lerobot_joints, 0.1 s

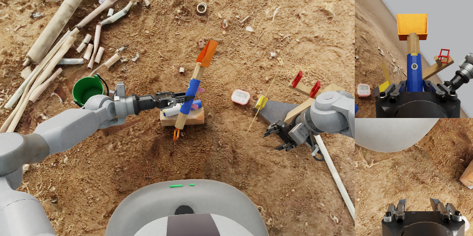R joints 57 32 -130 107 7 9 -35, 327 -288 251, -7 24 -97, 76 64 10, 49. L joints 7 -52 71 -63 -106 2 56, 478 -23 298, 16 -98 -7, -57 -15 81, 32. Camera 148 25 1255, 26 0 -97, -2 -100 0
{"right_j1.pos": 57.0, "right_j2.pos": 32.5, "right_j3.pos": -130.5, "right_j4.pos": 106.6, "right_j5.pos": 7.0, "right_j6.pos": 9.2, "right_j7.pos": -34.9, "right_grip.pos": 51, "left_j1.pos": 7.2, "left_j2.pos": -52.1, "left_j3.pos": 71.4, "left_j4.pos": -63.2, "left_j5.pos": -106.4, "left_j6.pos": 1.7, "left_j7.pos": 55.9, "left_grip.pos": 33}

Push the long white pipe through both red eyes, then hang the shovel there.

{"right_j1.pos": 57.7, "right_j2.pos": 29.7, "right_j3.pos": -134.4, "right_j4.pos": 106.1, "right_j5.pos": -1.6, "right_j6.pos": 13.6, "right_j7.pos": -32.8, "right_grip.pos": 52, "left_j1.pos": 5.8, "left_j2.pos": -51.7, "left_j3.pos": 72.1, "left_j4.pos": -63.9, "left_j5.pos": -102.3, "left_j6.pos": -1.9, "left_j7.pos": 55.3, "left_grip.pos": 0}
